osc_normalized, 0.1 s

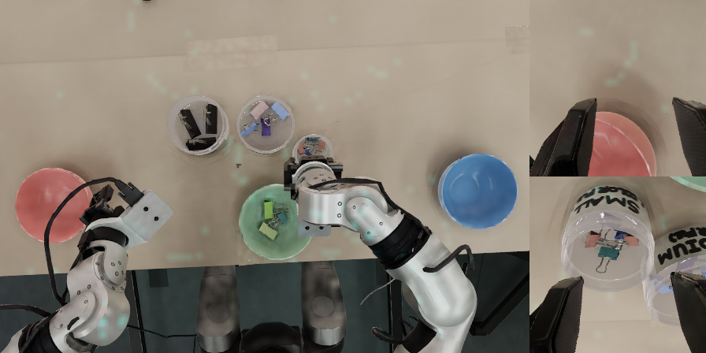R 343 -73 90, 27 -5 -96, 3 100 -4, 49. L 295 227 111, 47 15 -87, -74 -48 -48, 44. Camera 338 -4 722, -2 1 -100, -3 -100 -1

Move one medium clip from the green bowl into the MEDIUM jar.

[-0.079, 0.039, 0.006, 0.024, -0.005, -0.194, -0.23, 0.000, 0.000, 0.000, 0.000, 0.000, 0.000, -0.10]
